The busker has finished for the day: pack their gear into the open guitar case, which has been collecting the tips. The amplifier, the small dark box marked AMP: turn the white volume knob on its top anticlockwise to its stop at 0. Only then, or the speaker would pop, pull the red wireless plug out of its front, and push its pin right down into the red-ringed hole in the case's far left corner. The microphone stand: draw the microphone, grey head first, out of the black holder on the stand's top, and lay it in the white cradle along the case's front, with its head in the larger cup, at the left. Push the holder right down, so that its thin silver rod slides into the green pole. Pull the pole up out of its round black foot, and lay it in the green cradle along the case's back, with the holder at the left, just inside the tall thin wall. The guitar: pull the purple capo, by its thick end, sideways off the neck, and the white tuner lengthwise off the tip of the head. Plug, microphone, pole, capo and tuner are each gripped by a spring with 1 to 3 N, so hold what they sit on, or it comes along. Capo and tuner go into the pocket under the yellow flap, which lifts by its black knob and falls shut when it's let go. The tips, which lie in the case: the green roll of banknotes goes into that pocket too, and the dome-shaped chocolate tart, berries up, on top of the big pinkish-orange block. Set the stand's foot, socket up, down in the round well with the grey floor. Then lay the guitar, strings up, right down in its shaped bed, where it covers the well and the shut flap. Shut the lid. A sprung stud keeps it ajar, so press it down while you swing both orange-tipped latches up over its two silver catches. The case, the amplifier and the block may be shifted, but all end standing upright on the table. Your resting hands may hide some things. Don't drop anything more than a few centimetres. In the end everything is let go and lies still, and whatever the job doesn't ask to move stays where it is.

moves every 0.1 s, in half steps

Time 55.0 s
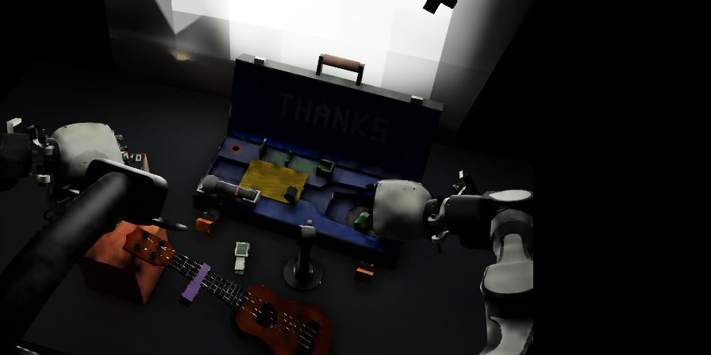C551 R558735413499600503406498535016 L440702397506599490585500552051

R560500494499510485490
R560500494499510487490
R556500495499510487490
R552500495500510489490
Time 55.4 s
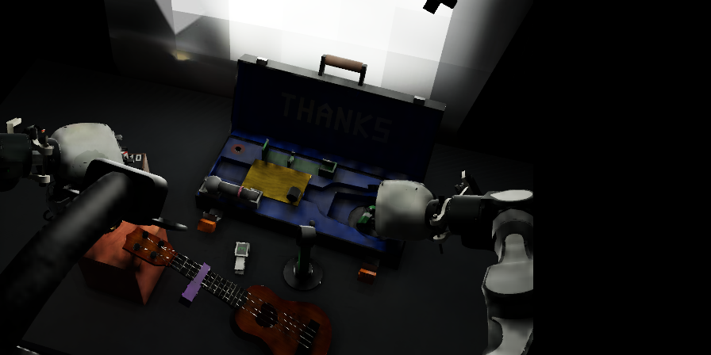C551 R559735413500600503407499536016 L440702397506599490585500552051

R550500496500510489490
R550500496500508489490
R548500496500508489490
R548500496500508489490
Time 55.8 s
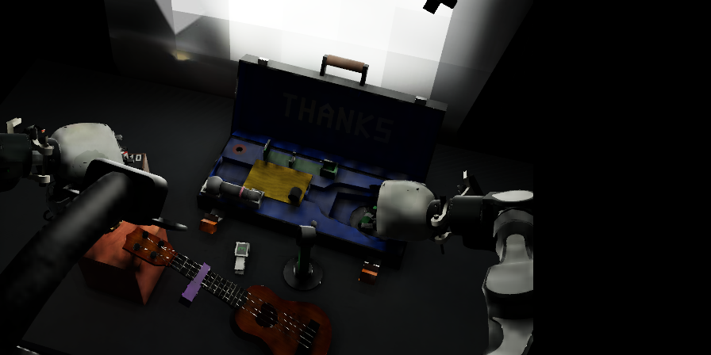C551 R560735413500600503407499536016 L440702397506599490585500552051

R546500497498508490490
R544500498498508490490
R544500498500508489490
R542500497500508489490
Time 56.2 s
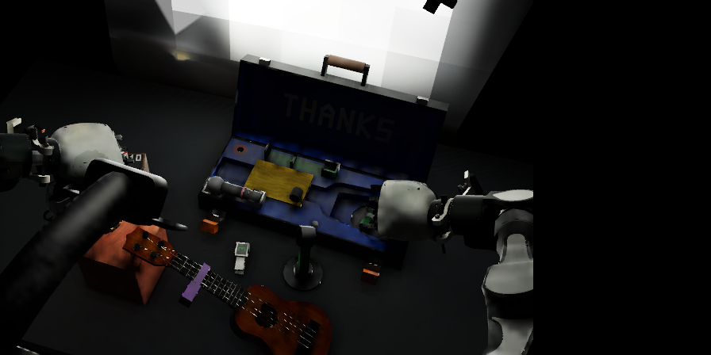C551 R561735413501600503407500536016 L440702397506599490585500552051

R542500497501508491490
R542500497501508491490
R542500497499508492490
R555500494500508489490 L504510500
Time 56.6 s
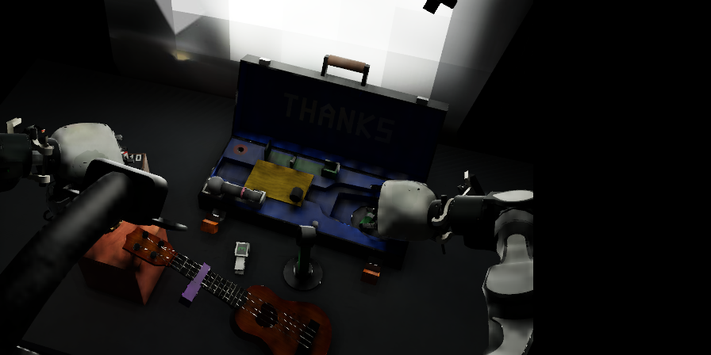C551 R561735413501600503407500537016 L440702397506599490585500552051

R565498492499510487490 L506518500
R565498490499510487490 L507518495
R563498491500508489490 L505520496
R562496489501508491490 L506518498
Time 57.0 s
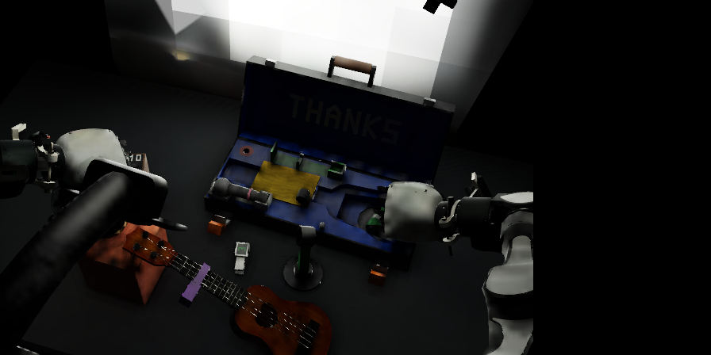C551 R564735412502600503407501537016 L441705397506599491585500552051

R558496490499508492490 L505520496
R549498494499508492490 L505512496
R542496497501508491490 L503512497
R535498497502506493490 L504514499
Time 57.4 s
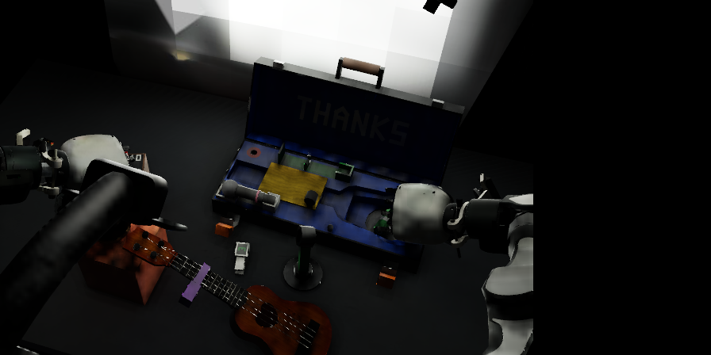C551 R567735411502600503407501538016 L442707397506599490585500552051

R533498498500506494490 L506516498
R533498498500506494490 L505514496
R533496498499506492490 L503508497
R533498498499506492490 L502504499
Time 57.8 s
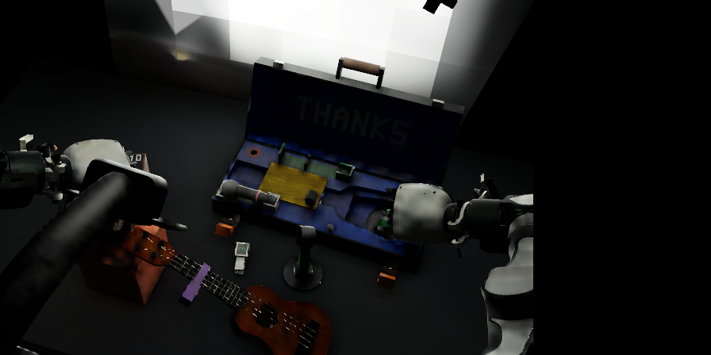C551 R567735411502600503407501538016 L443709396507599490585500552051

R532496499502506493490
R532496499502506493490
R532498499500506494490
R530498499500506494490
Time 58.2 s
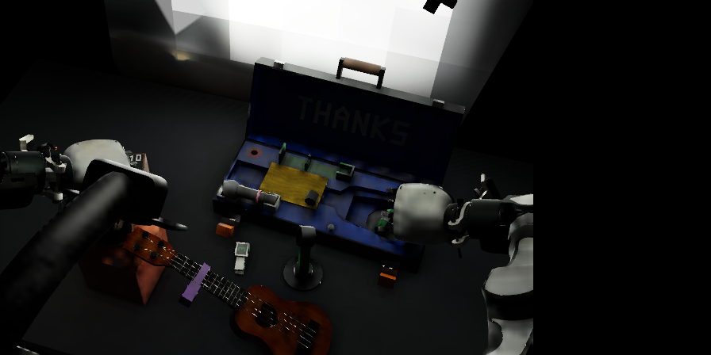C551 R567735411503600503407501538016 L443709396507599490585500552051

R530498499500506494490
R527496498500506494490
R527496498500506494490
R505500502499502498490 L500500500500500500521
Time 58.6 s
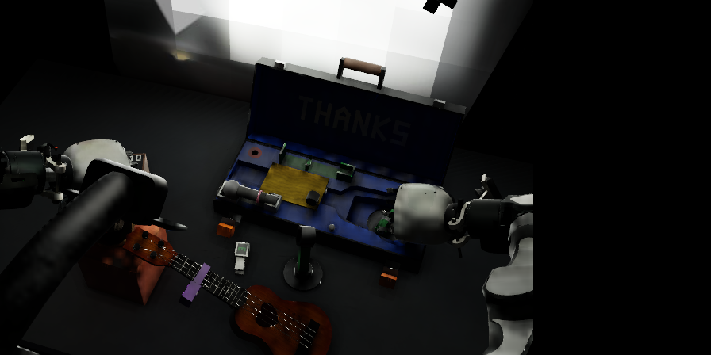C551 R567735411503600502408502538016 L443710396507599490585500552051

R483500506500500500490 L500500500500500500521
R485500506500500500523 L500500500500500500515
R489500504500500500523 L498500501500500500510
R489500504501498502517 L498500501500500500507
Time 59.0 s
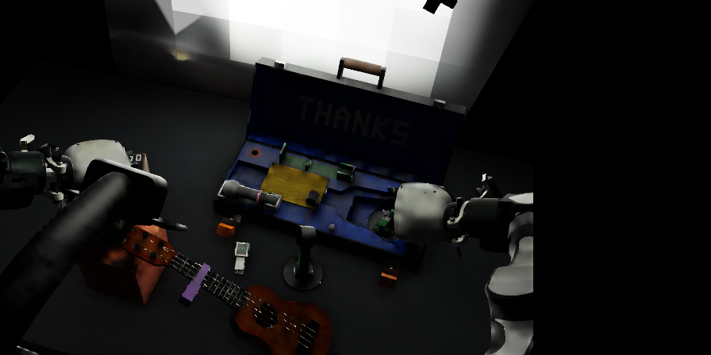C551 R568735411505600502408504540024 L443710396507599490585500552061

R484500504500496504511 L498500501500500500506
R480502503500498504508 L498500501500498500505
R480502503501498504506 L498500501500498500505
R479500502501496504505
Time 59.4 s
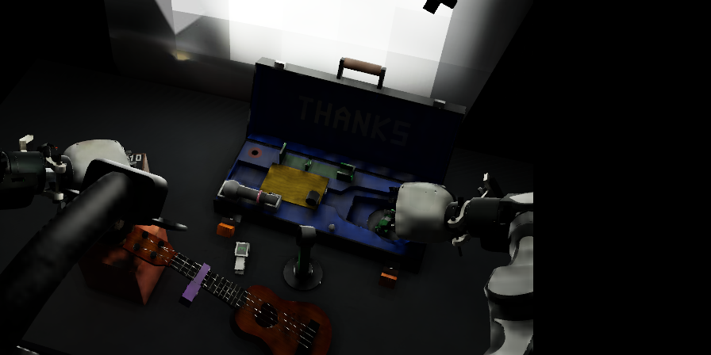C551 R569735412506600502409504540029 L442710397506599490585500553062

R483500500
R485500501
R490500502 L502470499
R494500500 L501442497
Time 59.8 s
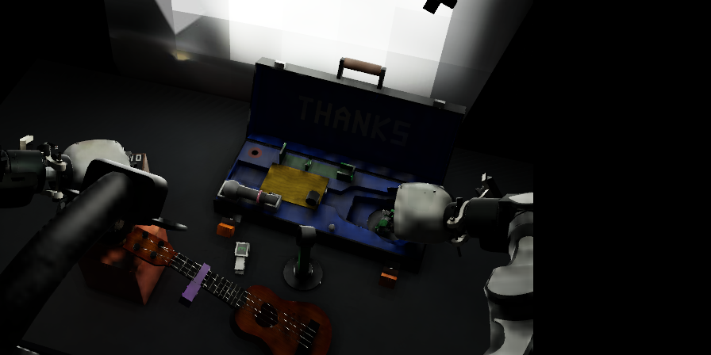C551 R568735411505600502408504539029 L443708395507599487585502553063

R496476500 L498426507502492499500
R498450501 L496424512504482499500
R496428500501500502507 L500428504503470497500
R497420497502502499507 L509428495502464493500
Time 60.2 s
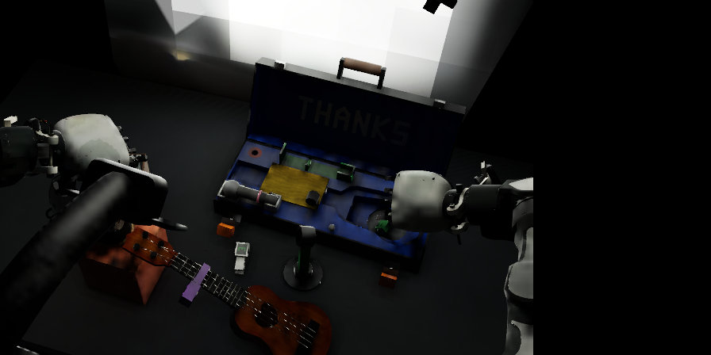C551 R566726411504600501408503538031 L443695395510599486577502564063

R477428485515500505506 L532456477495464493489
R457438478528498513505 L549482470496470500489
R465468471517498511505 L538498481503486507493
R464482462512502508505 L545518483502490512500
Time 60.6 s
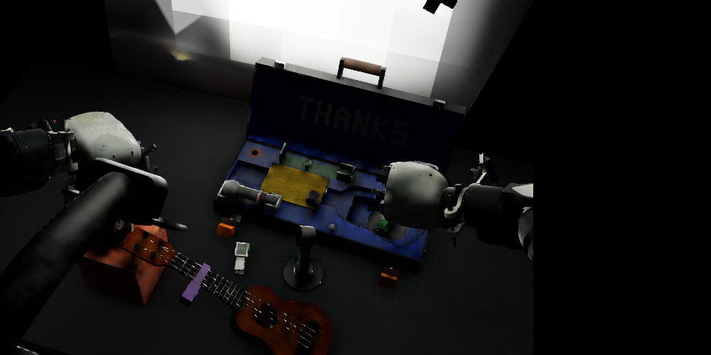C551 R559716409497599514407493537032 L448692391513598484563504578057

R454476464519506510505 L547540484499484515500
R445476457518506512500 L547550484501488519500
R441478454513508512500 L542548475503492514500
R440476457511510511500 L535548474504492509500
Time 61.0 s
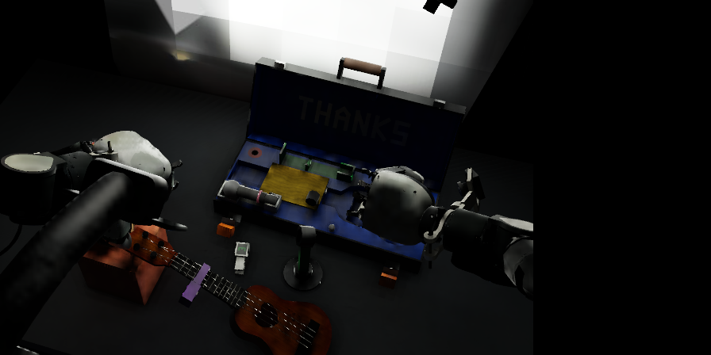C551 R549710403491595530411479541033 L456700389508599486550508586056

R435476454509510512500 L525550475505492509500
R453484467504506509500 L516536481503496507500
R452486465501508508500 L509518486
R448480466503512507500 L504504494
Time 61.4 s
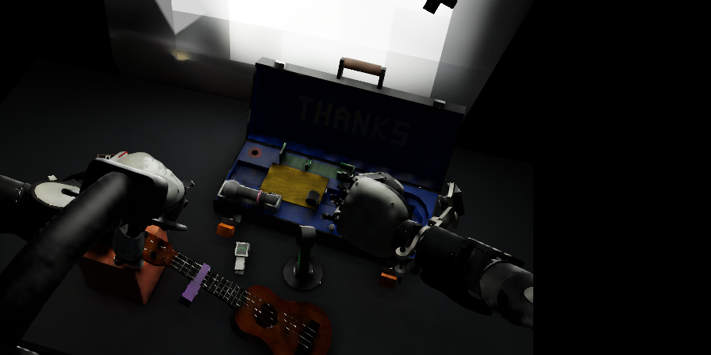C551 R541707399488593535415472545033 L459705385505599487548509587056

R435476459502512510500
R447486467500504506500
R447490467496502506500
R444488466498506505500
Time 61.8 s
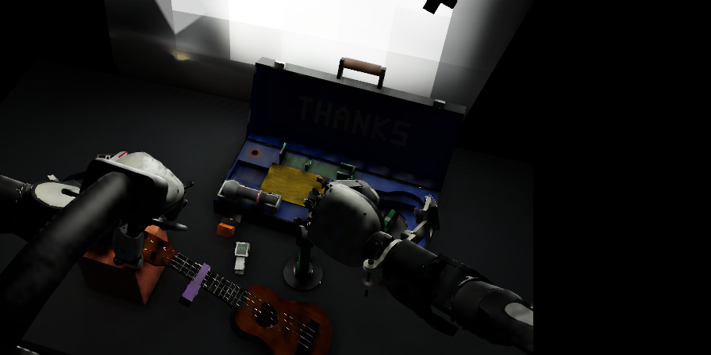C551 R530703392486592537420468550033 L459705385505599488548509587056

R434482461497508508500
R445488468497502508500
R444494470496500506500
R442496471493502505500
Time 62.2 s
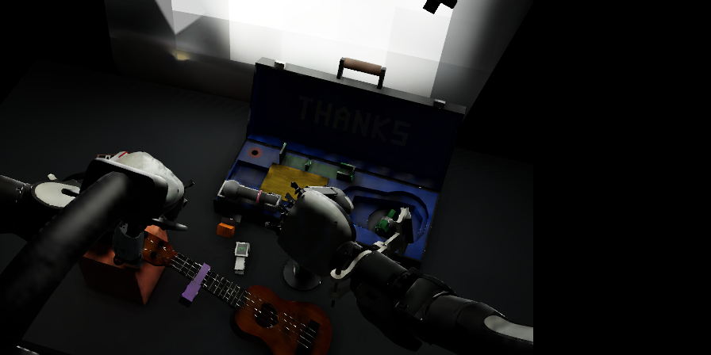C551 R520701387484592536423465553033 L459705385505599488548508587056

R428496463492500507500
R442496471496496506500
R442504471491494505500
R437508471491494504500
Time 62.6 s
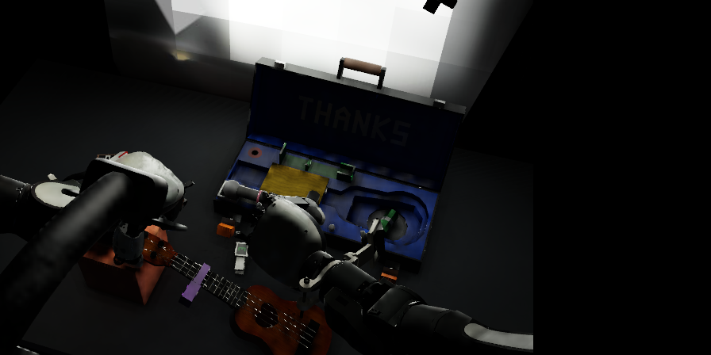C551 R510701382481593532423466554033 L459705385505599488548508587056

R425508467489492504500
R435506471491490505500
R437506471491488505500
R436510469491488504500
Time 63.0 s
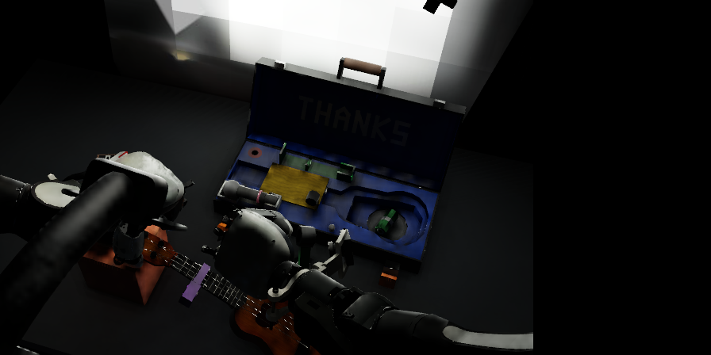C551 R498703377477594526421467552033 L459705386505599488548508587056

R427512466489488504500
R442508473493490503500
R440508472493488505500
R440510472493486505500
